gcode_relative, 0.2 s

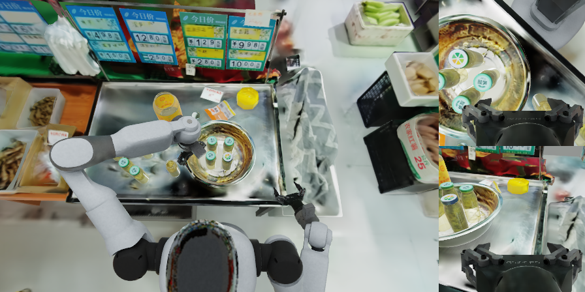R 307 -340 192, 80 22 -55, 27 -96 0, 102. L 404 98 272, 0 0 -100, -67 74 0, 101. Camera 43 -29 1297, 38 0 -92, 2 -100 0

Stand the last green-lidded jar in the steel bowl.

T2 G91 G1 X0.0 Y0.7 Z1.2 A-0.2 B0.0 C0.1 S101.8
